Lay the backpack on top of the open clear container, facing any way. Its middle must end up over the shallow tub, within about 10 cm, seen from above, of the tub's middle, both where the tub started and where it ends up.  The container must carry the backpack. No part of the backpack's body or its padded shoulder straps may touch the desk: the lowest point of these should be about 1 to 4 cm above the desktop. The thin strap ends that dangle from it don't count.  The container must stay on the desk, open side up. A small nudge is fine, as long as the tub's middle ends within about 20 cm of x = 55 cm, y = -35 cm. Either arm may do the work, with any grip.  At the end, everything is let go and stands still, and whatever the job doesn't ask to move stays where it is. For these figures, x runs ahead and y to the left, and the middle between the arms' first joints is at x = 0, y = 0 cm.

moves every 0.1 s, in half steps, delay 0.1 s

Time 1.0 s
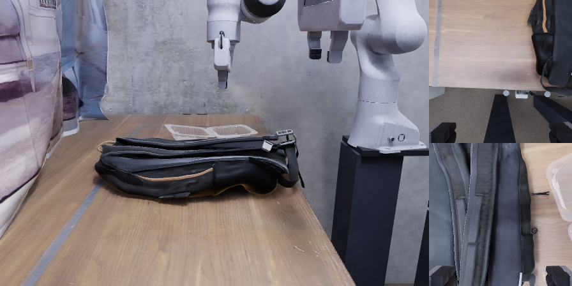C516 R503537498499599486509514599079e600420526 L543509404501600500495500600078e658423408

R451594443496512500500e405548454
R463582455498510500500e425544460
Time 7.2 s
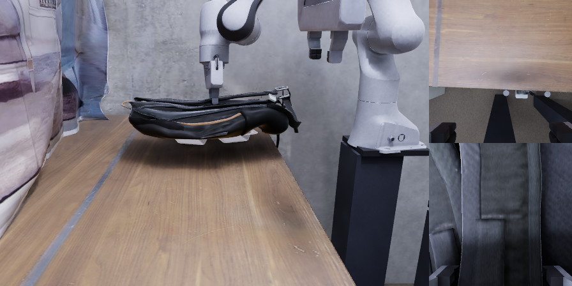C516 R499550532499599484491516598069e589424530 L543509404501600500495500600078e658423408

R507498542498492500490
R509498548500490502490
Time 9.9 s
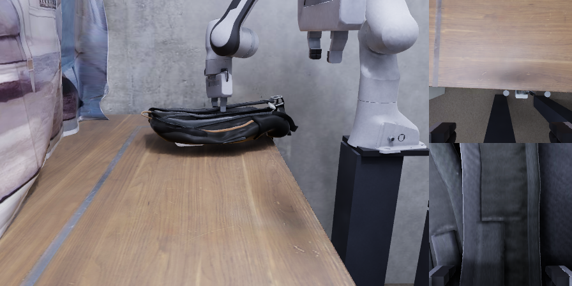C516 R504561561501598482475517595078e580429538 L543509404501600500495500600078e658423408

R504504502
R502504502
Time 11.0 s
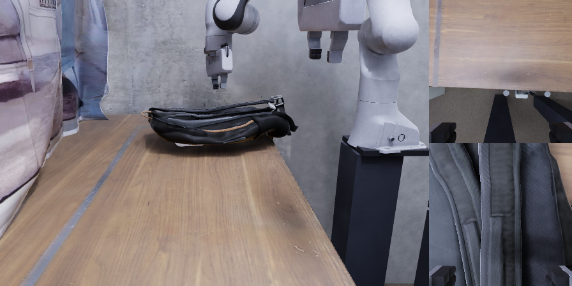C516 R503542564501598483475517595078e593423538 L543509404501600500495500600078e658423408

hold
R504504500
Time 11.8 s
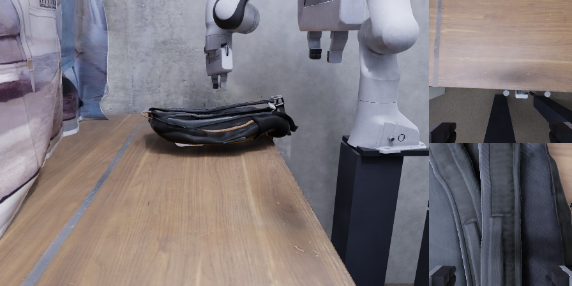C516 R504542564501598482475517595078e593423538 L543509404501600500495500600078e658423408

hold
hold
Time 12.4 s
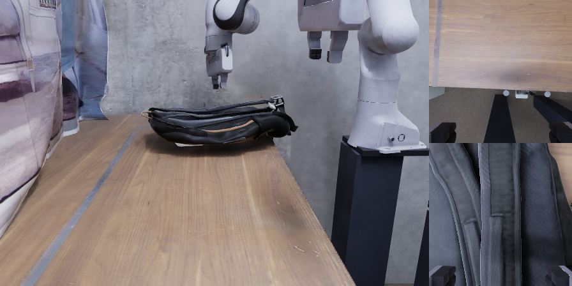C516 R504543564501598483475517595078e593423538 L543509404501600500495500600078e658423408

done
